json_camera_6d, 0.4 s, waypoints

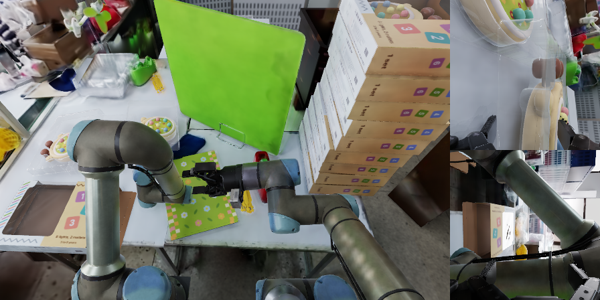R -111 97 768, -97 12 22, -24 -62 -75, 88. L -368 -27 1232, -21 -41 89, 5 -91 -40, 74. Camera 997, -2 -63 -78
{"right": {"position": [-0.111, 0.097, 0.768], "rotation": [-0.046, 0.779, -0.626, -0.242, -0.616, -0.749], "gripper": 0.088}, "left": {"position": [-0.368, -0.027, 1.232], "rotation": [-0.977, 0.038, -0.211, 0.052, -0.913, -0.405], "gripper": 0.074}}

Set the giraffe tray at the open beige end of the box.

{"right": {"position": [-0.111, 0.098, 0.767], "rotation": [-0.045, 0.779, -0.625, -0.242, -0.616, -0.750], "gripper": 0.088}, "left": {"position": [-0.369, -0.028, 1.236], "rotation": [-0.977, 0.035, -0.210, 0.053, -0.914, -0.402], "gripper": 0.074}}
